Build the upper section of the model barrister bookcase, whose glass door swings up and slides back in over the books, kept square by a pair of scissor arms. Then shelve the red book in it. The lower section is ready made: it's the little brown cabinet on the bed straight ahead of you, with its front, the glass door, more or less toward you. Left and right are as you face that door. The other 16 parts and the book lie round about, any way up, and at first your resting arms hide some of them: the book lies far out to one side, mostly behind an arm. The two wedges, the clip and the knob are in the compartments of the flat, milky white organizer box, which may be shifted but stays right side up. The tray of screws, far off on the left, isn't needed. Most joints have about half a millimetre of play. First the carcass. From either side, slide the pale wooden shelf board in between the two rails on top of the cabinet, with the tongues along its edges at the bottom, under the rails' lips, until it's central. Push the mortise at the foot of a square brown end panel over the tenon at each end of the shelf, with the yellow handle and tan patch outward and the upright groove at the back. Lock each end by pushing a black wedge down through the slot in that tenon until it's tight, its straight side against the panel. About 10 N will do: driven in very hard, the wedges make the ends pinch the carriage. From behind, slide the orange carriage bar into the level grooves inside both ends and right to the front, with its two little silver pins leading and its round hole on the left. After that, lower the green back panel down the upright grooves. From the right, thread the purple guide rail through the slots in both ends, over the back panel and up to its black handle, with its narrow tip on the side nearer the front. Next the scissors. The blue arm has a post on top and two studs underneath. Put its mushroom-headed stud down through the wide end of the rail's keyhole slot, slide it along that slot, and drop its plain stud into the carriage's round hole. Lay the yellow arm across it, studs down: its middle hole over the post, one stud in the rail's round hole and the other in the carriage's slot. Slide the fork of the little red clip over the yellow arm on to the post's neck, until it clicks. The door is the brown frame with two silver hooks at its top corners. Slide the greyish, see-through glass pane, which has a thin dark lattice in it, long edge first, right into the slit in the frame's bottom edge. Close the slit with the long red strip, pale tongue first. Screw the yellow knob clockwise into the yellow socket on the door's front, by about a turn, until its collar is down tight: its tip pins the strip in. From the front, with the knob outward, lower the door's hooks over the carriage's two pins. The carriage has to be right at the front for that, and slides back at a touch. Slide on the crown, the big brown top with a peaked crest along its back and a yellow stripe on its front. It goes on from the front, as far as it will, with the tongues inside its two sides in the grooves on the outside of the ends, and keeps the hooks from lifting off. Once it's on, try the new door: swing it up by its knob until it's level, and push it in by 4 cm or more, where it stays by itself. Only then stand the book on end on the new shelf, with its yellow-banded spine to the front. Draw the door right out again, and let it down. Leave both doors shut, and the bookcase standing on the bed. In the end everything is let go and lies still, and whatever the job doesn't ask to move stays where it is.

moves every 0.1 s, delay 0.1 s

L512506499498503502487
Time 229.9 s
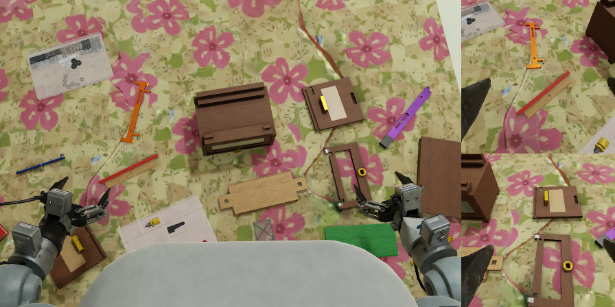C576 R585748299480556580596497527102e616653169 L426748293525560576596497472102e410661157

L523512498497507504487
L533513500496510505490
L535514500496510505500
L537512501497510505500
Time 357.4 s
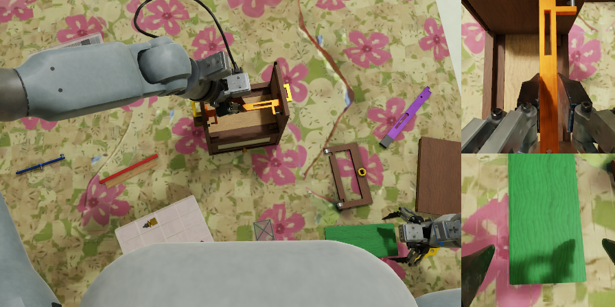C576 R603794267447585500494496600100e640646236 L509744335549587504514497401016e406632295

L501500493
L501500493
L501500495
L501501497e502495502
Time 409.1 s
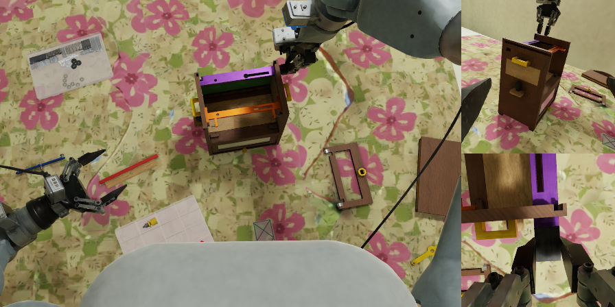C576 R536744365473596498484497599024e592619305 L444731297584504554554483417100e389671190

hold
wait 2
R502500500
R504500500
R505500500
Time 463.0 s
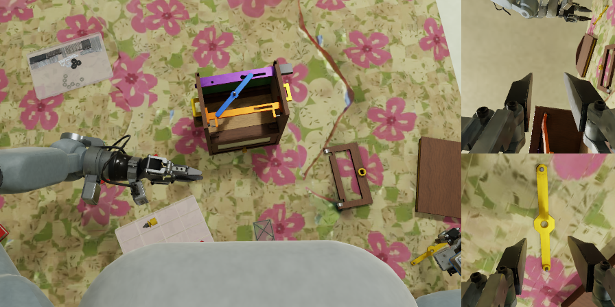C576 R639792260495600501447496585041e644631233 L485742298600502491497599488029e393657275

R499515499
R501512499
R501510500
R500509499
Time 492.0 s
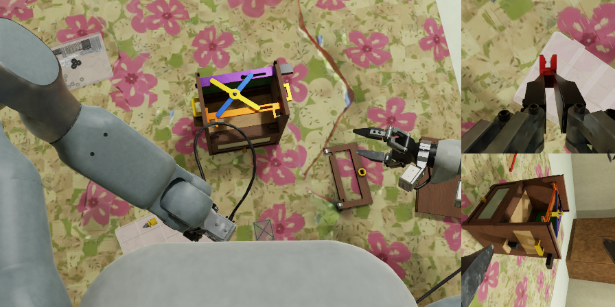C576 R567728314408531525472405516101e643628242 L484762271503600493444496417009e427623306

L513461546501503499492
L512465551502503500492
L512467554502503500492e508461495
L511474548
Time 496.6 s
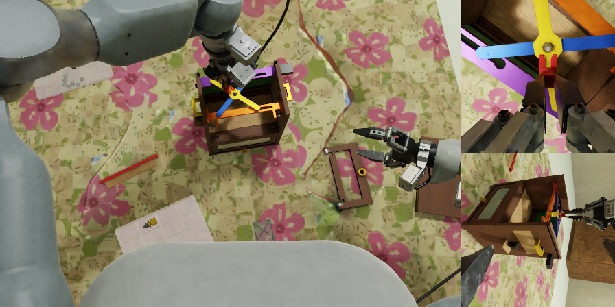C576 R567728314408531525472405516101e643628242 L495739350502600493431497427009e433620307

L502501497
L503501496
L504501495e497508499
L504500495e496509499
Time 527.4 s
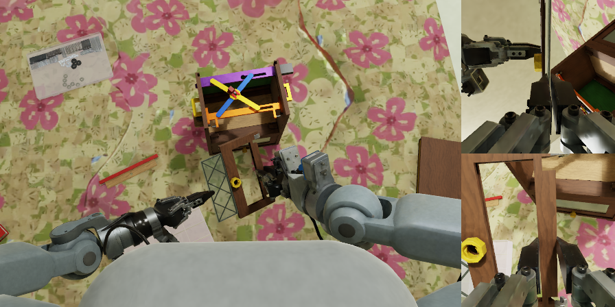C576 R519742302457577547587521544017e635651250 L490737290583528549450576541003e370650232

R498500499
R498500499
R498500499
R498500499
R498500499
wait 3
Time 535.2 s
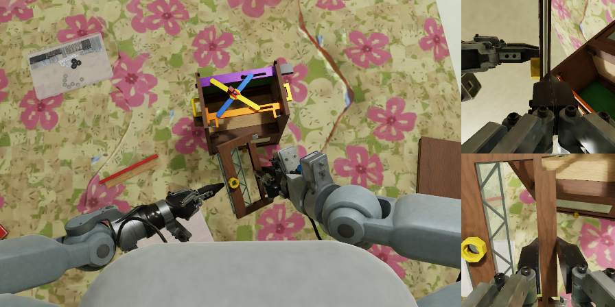C576 R518742302456577547587522545017e634652251 L496739295582527549450576541000e373656234

L505499500
L505499500
L506500500
L505499499
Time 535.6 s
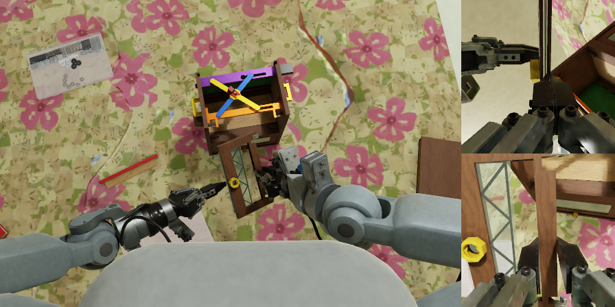C576 R518742302457577547587522545017e635652251 L497740296582528549450576541000e374657235

R499498499 L504498498
R498498499 L503497498
R498498499 L503497498
R498498499 L503497498
R498498499 L503497498
R498498499 L503497498
R498498499 L503498498
R498499499 L503498498
R498499499 L502498499
R498499499 L502498499
R498499499 L502498499
L502498499
L502498499
L502498499
L502498499
L502498499
L502498499
L491495493
L480492488
R504510498500498496490 L473493485495498500500
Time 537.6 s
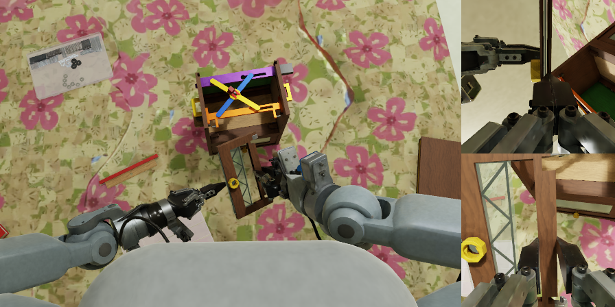C576 R517742301456577547586522545017e634652251 L496738295583527549451576542000e373655234

R509519497499496492490 L471495483490495501500
R512529495498493488490 L472494483485494502521
R514534496498491486490 L473495483482493502521
R515538495498491485490 L473494486483492502517
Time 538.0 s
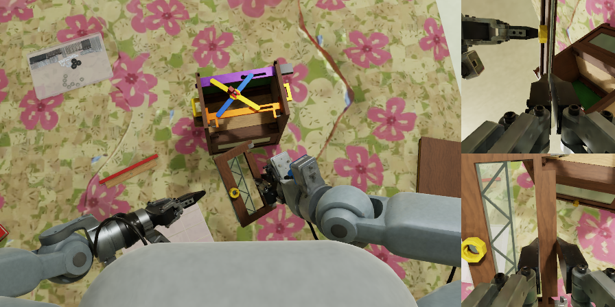C576 R518749298460582541584514553017e632655254 L484736289579536550447581525010e368643229

R515538496497491486490 L473496487484492502505
R511525499498494491490 L483498491489495501500
R512524501498494491490 L482499492489494501500
R512531496497491488490 L474501493486491502500
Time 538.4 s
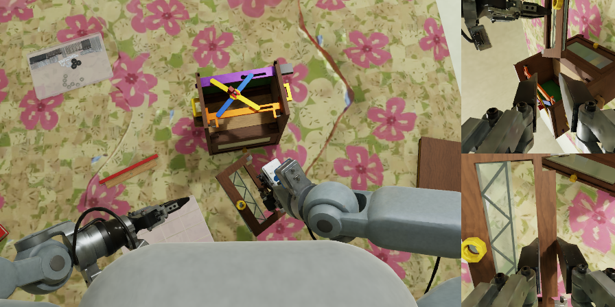C576 R521761295469589533578504563017e628659259 L474735284573547549444583504020e365631224

R510525499498494491490 L480501495491494502500
R511525500497494492490 L482502498491494502500
R513532498495490490490e483499529 L475505499486491502500
R511525499496493492490e485494530 L479503501491493502500
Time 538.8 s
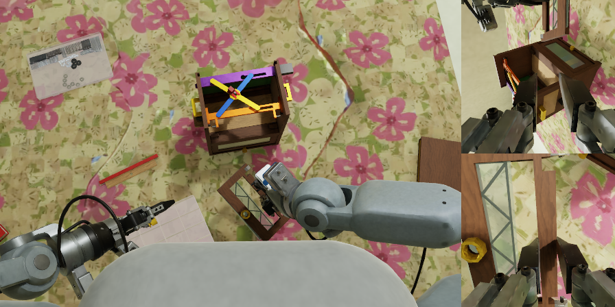C576 R523772291476594525570499572017e622663264 L466736282567557548443581483020e364623222

R513525502496493492490 L482506505492493502500
R513532499495490490490 L478511507487490502500
R511525501496493493490 L482507507492493502500
R510525502496493493490e478496529 L485510511493492502500
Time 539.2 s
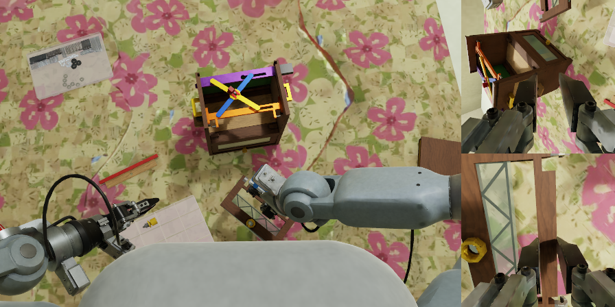C576 R525782289484598515559498580017e614663275 L458738282560565546445576465020e364619220

R512532501495489490490e468497537 L482517514488488502500
R511524504498492492490 L488511511492493502500
R512521507499495493490 L490512513493493502500
R509524504498494493490e472500523 L488519517488488502500
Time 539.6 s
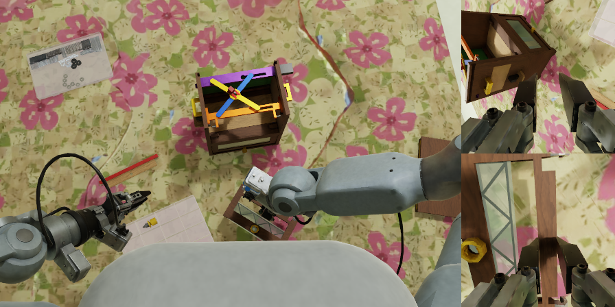C576 R527792287492599508549498587017e605663284 L453743285553573544449569448020e364620221

R506525505500496495490e472500521 L489522522488486503500
R509523508502499496490 L490522524489485504500
R509517506501500497490 L493523523488485503500
R505512504 L494522524489485503500
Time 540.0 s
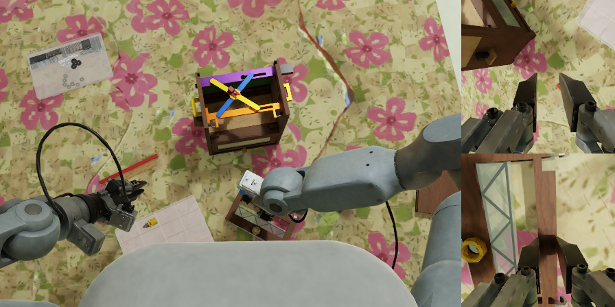C576 R527800287496600507545496589017e596664290 L449752292542582539460555427020e365629225

R505507504e487491514 L494523524490485504500
R505503503e485487518 L495523522490484504500e508536510
R507501506 L496524523490483504500e511538510
R507501506 L497525521491483503500
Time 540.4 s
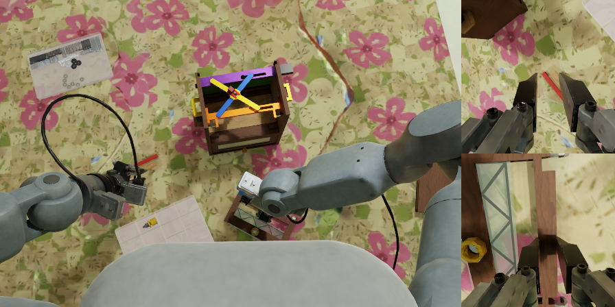C576 R527802287496600506545496589017e591662294 L448760300529590533476541412020e368642231

R506501505e489490512 L497526520491483504500
R505501505e485487515 L497525521491483505500
R506501506 L498525522492483505500
R506501506 L497526521493482505500
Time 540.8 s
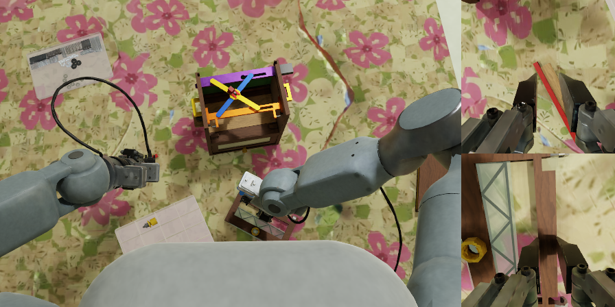C576 R527802287496600506545496589017e587659297 L449770307517595526497527404020e374656238

R506501505e491492508 L497527519493482505500
R505501505e488490510 L497528518493482505500
R506501506 L495518510496488504500e560585441
R506501505 L494518504496487506500e580591432
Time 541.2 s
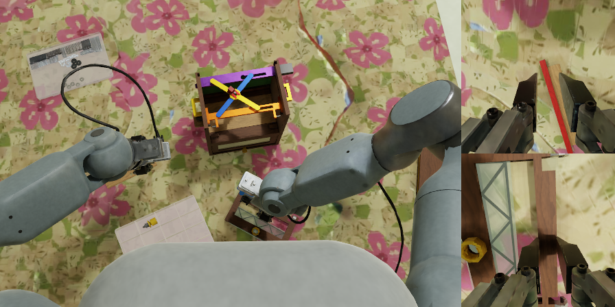C576 R527802287497600506545496589017e584657300 L450778315508597521514520403020e386673240

R505501505 L494521499494482505500e585578445
R505501505e493494505 L486526497493480505500e577556464
R505501505e492494506 L491520493494487502500e548529481
R505501505 L496514496496492501500
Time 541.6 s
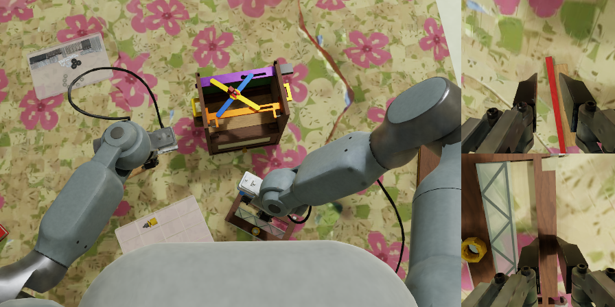C576 R527802287496600506545496589017e583656300 L450784317499599517529517406020e412697226

R505501505 L496512501498493502500
R505501505 L499512501498494502500e527511498
R505501505 L500510500498495501500e526510497
R505501505 L500510497498495501500
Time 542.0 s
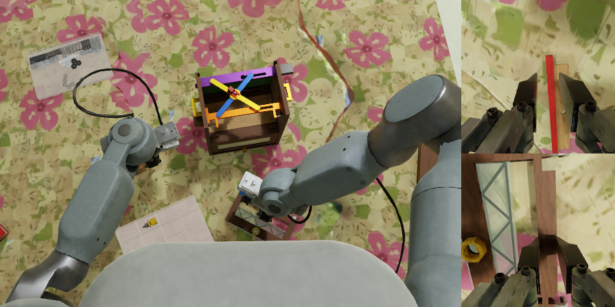C576 R527802287497600506544496589017e581655301 L450788319495599514537515408020e422702225

R505501505e496496503 L498510497498495501500
R504501505e495496503 L499510498498496501500
R504501504 L499508500498496501500e523506499
R503501504 L499505499e517505498
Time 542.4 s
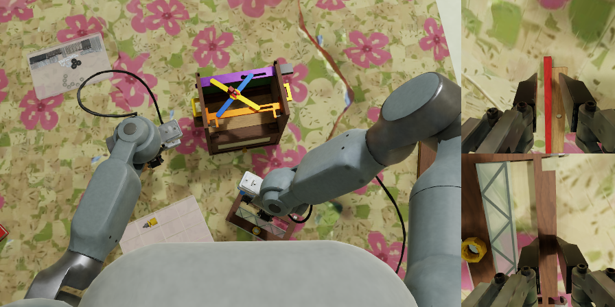C576 R528802287497600506545496589017e580654302 L450791319492599512542514410020e428704226

R503501503 L500503497
R503501503 L498503496
R503501503 L499503496
R503501503 L499503496
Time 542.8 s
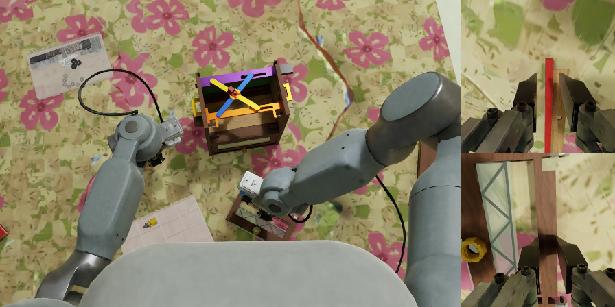C576 R528802287497600506545496589017e580654302 L450791319492599512543514411020e432705226

R503501503 L499503496
R503501503 L499503496
R502501503 L499502498
R502501503
R502501503
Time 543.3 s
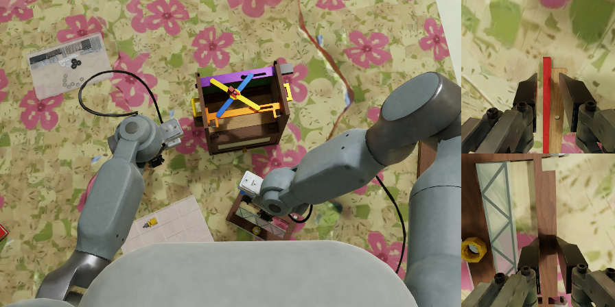C576 R528802287497600506545496589017e580654302 L450791319492599511543513411020e432705225

R502501503
R502501503
R502501503
R502501503501500500514
R502501503501500500508
R502501502501500500506
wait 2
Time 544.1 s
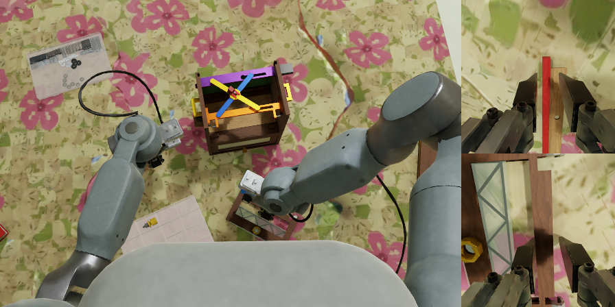C576 R528802288497600507545495589024e581654302 L450791318492599511543513411020e432705225

hold
R501495500 L499509501
R501491500 L499516502
R499490500 L500515501
R498490500 L500511502e516503499
R498490500 L500510503e517503499
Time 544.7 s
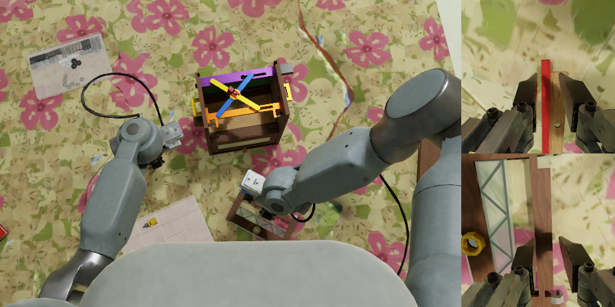C576 R529800288497600507545495589024e582652302 L449796319492599511543513411020e434705226

R498490500 L501510501
R498491500 L498509500
R498493500e497493504 L500506501
R498495501e495494504 L502506502
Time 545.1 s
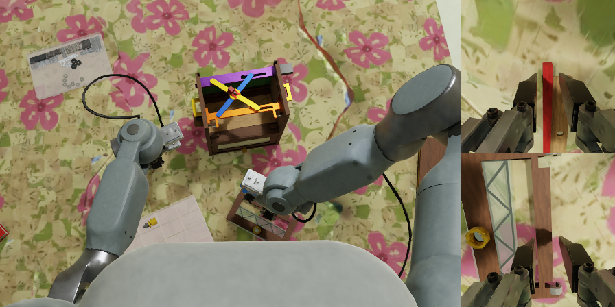C576 R529797288497600507545495589024e583650303 L448800319492599511543513411020e438706226

R498497501 L501506503
R498499499 L501506502
R497499499 L501503502e507501499
R497499499 Le506501498
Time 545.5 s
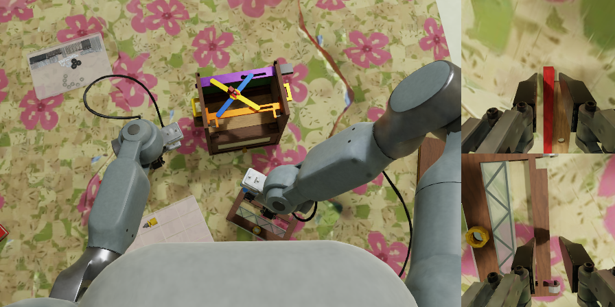C576 R529796288497600507545495589024e582649304 L448802320492599511543513411020e439706227

R497499499
R497499499
R498499499 L501501498
hold
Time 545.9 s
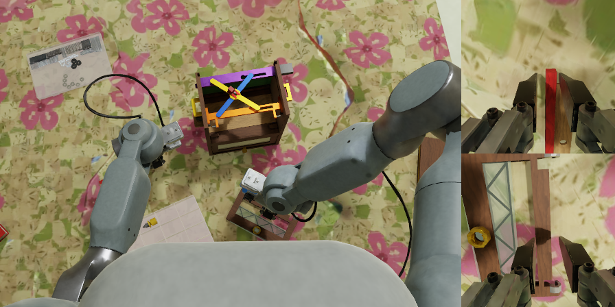C576 R529796288497600507545495589024e581649304 L449802321492599511543514411020e440706227

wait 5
L501501499500500500494
L500501499500500500494
L500500499500500500490
L500500500500500500491
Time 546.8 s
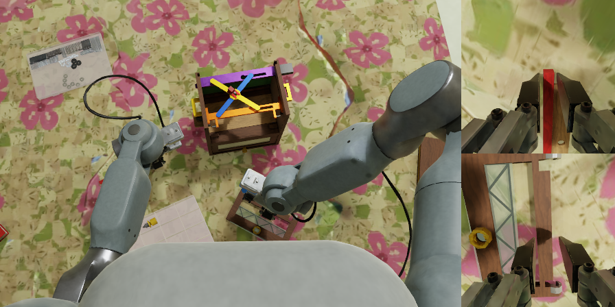C576 R529796288497600507545495589024e581649304 L449802320492599511543513411014e440706227

L499500501500500500493
L499499502501500500495
L499499502501500500495
L499499502500500500495
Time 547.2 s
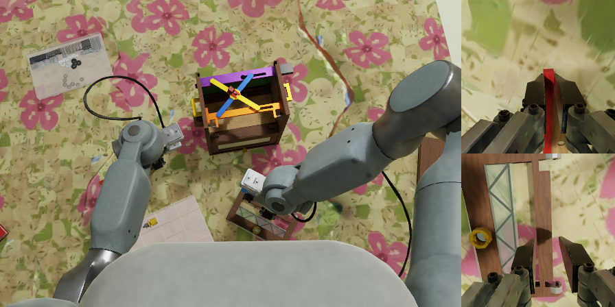C576 R529796288497600507545495589024e582649304 L449803320492599511543513411009e440706226

R500500501499505500500 L499488502500500500504
R500500501498509500500 L500477502
R501500503498513501540 L498469505500501496500
R502500504498516501540 L499468504499502491500
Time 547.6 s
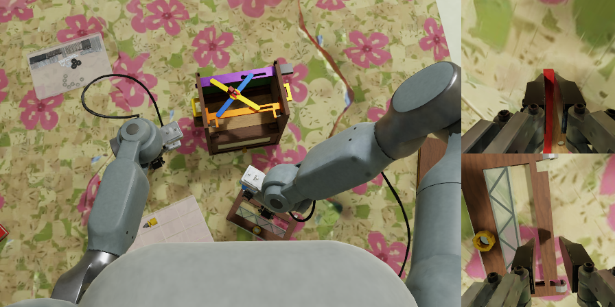C576 R528795288497600506552497585030e583649303 L450798319494599509543511411009e438706226

R503501504497518501540 L493464504498502487500
R501501503497519501526 L493461502497502483500
R502501503498511500514 L491474505499501491500
R501500502498511500506 L489474504499501491500e474492505
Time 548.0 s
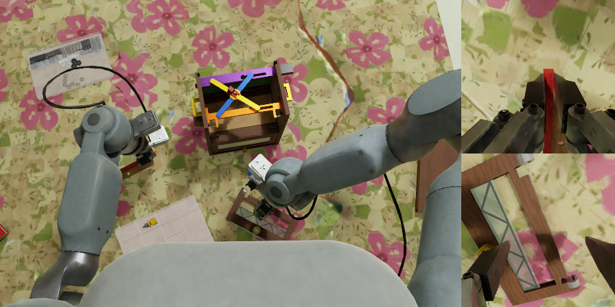C576 R529795289497600502571501570076e588651301 L449785317514599505541498409009e430704226

R501500502497516501500 L494468496496503484500e465489506
R502501503498511501500 L483476503499501492500
R503501503498511500500 L487478501498498492500
R502501502497516500500 L492473493495498486500
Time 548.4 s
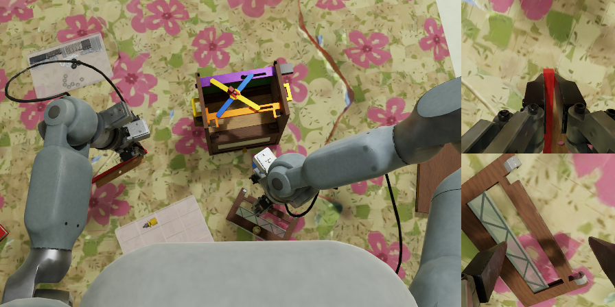C576 R529795289496600499582504557080e592652299 L447775315531595500538488408009e419701227

R502501504496518499500 L480471493493493487500e449476503
R502501504496518499500 L478475492491490490500e451473502
R501500505497518500500 L483479488490490490500
R503501503496519499500e513509488 L483480487490490490500
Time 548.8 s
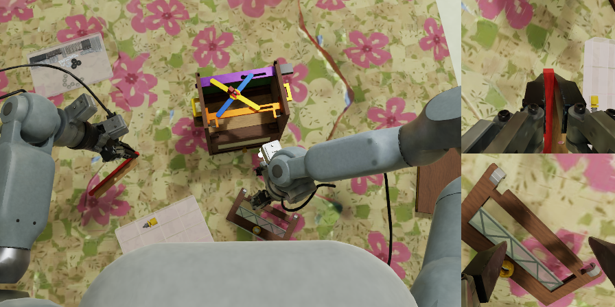C576 R529795290496600495594506534080e595654296 L443764311550586494543469415009e405693226

R503501503496519499500e511510487 L482482484489489492500
R501501504496519499500 L482483482488488493500e468474493
R502501504495518499500 L484485480487488494500e472475491
R502502504495518499500 L482488478486488496500
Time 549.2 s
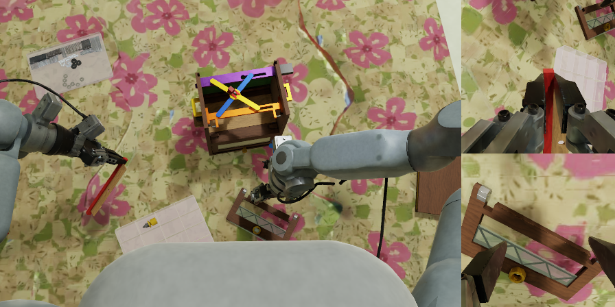C576 R530795291495599489600505507080e599657292 L438755305563577491551450430009e392683224

R504502504496518498500 L488489477487488497500
R503502503496518497500e509515484 L490491477486486499500e427390521
R502503503495518497500e510519480 L488497467482484503500e436385526
R500503502495519498500 L487502456478480505500e452396522
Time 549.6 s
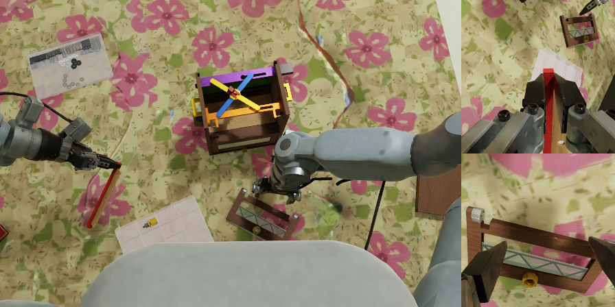C576 R531795292495599484598502482080e601660288 L438749301571570491554438442009e378666225

R500503502495519498500 L488508453476477506500e468412518
R501504501495518497500e505519480 L493511453476478507500e480432514
R503504501497511498500e506520479 L504515456479480507500e490455511
R500502499499504500500 L515515463482483506500e496476508
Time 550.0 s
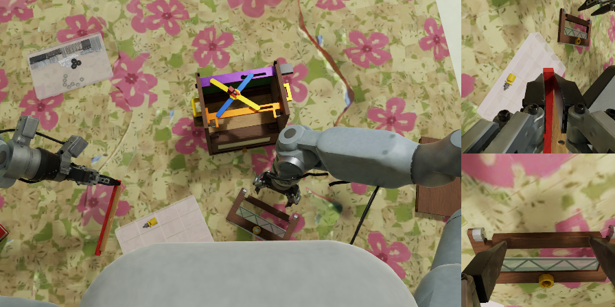C576 R531796292495598479591496458080e603667283 L439750291570570492567430475009e368641231

L525514471486488505500
Re503510488 L529513480490489504500
Re503512485 L522508486494493502500
R499501498 L521510486494494504500
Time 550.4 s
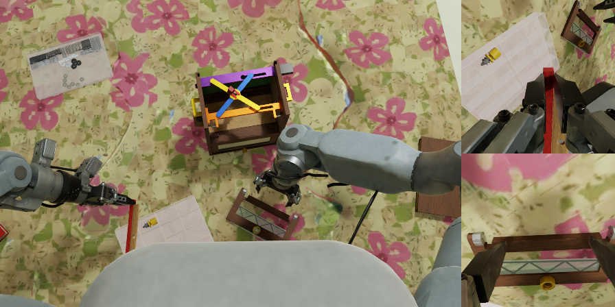C576 R531796293495598479590495457080e605670279 L449756282568573492574432502009e367637233

L525514489493490506500
L528511487494492503500
Re502509489 L526512487494493504500
Re502511486 L527516489494491507500
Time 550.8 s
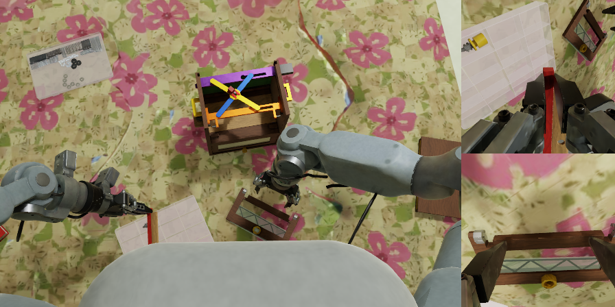C576 R531796292494598479590496457080e605672276 L458761279563577494577439518009e368641234

R499501498 L529513489494492505500
L528513488495492505500
L527517491495490507500
L528513489495492505500e511520513
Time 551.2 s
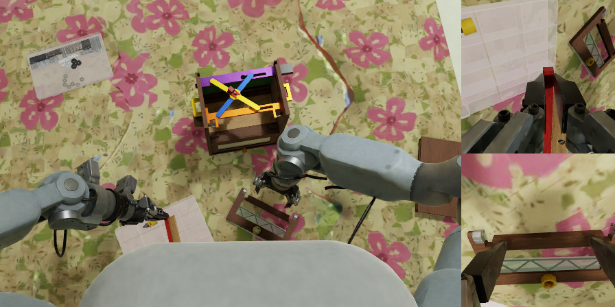C576 R531796292494597478590496457080e605675273 L468769277556583496578448534009e371648238

Re501507491 L527514491496492506500
Re501508489 L527517493496490509500
L526512493496492506500
L525514491496492506500
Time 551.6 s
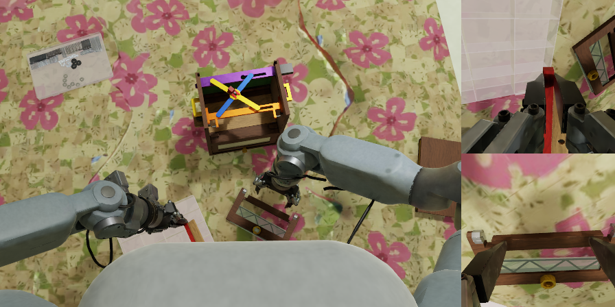C576 R531796292494597478590496457080e605676271 L479776275548588498577459549009e377659243

L523520494496489510500
L522513494497492506500
Re500505493 L518514495498491507500e521527501
Re500506492 L517521496497487511500
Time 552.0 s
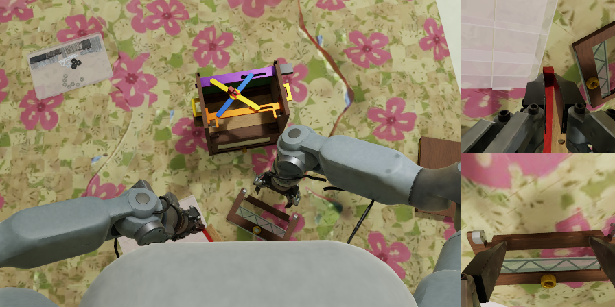C576 R531796292494598478590496457080e606677271 L488783274538593500574470561009e385670247

L526520494497486510500
L518519497498488510500
L510513499499492507500
L507511499500493506500
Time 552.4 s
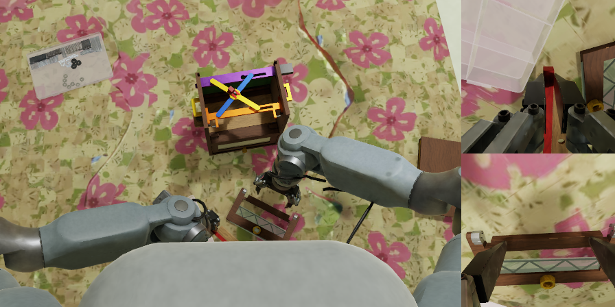C576 R531796292494597478590496457080e606678269 L496791273524597502565482574009e397683249

L504512499500492508500
L506511497499492507500e522519492
Re500504494 L504508499499494505500e516516488
Re500505494 L501508500499494504500
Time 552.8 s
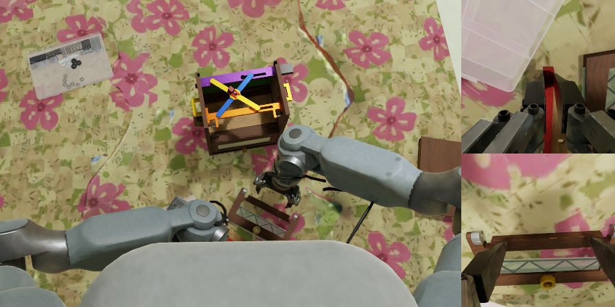C576 R531796292495598478590496457080e606678269 L498796273514599503558489581009e405689248

R498500500 L501507502500495504500
L500507501501495505500
L500506501500494505500e514513486
L501507499500495504500e515514481
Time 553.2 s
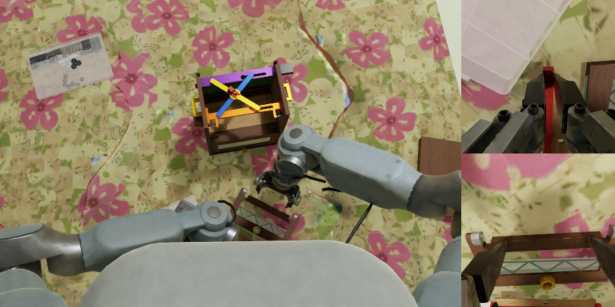C576 R531796292494597478590496457080e605679267 L499799273508600504551492585009e411693246

L501505499500495503500
L499502500
L500500502e502502496
L499500502e500501496
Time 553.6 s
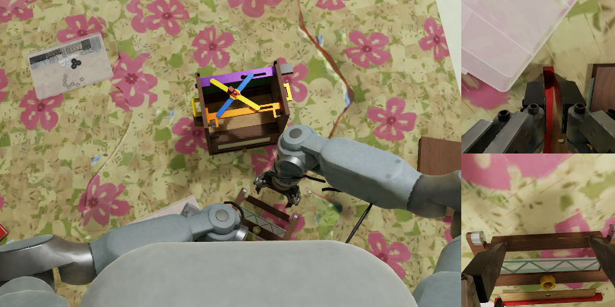C576 R531796292494597478590496457080e605679267 L499800273504600505547494588009e415696242

hold
L499499502
L499499502
L499499502
L499499502
L500499502
L500499502
L500499502
L500500502
L500499502
L500499502
hold
R503505497 L502502504
R507511494 L504505506
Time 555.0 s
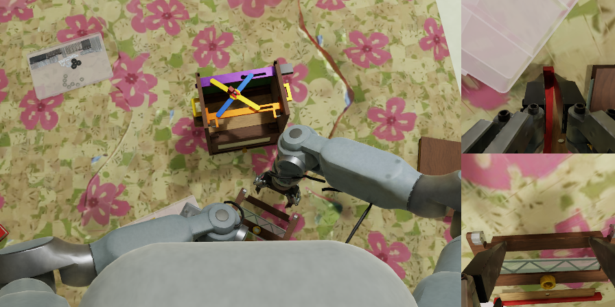C576 R531796292494597478590496457080e605679267 L499801273504600504547494588009e415697241

R505510494 L503504505
R506509493 L502502504e506507484
R505509495 L502501505e507508480
R506510494 L502501499
